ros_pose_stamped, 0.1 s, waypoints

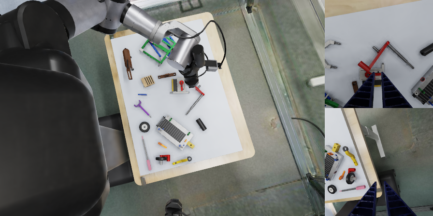R 200 -292 153, 24 15 -96, -28 -93 -22, 17. L 410 183 104, 25 -16 -95, -18 -98 11, 16. Camera 211 -50 995, 4 16 -99, 97 -24 0
right_pose: {position: {x: 0.2005, y: -0.2923, z: 0.1527}, orientation: {x: -0.978, y: 0.154, z: -0.106, w: 0.094}}
right_gripper: {position: 0.0172}
left_pose: {position: {x: 0.4098, y: 0.1832, z: 0.1039}, orientation: {x: 0.985, y: -0.080, z: 0.134, w: 0.069}}
left_gripper: {position: 0.0155}

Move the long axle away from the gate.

right_pose: {position: {x: 0.1996, y: -0.2923, z: 0.1537}, orientation: {x: -0.978, y: 0.153, z: -0.110, w: 0.093}}
right_gripper: {position: 0.0161}
left_pose: {position: {x: 0.4141, y: 0.1829, z: 0.0996}, orientation: {x: 0.974, y: -0.159, z: 0.142, w: 0.070}}
left_gripper: {position: 0.0154}
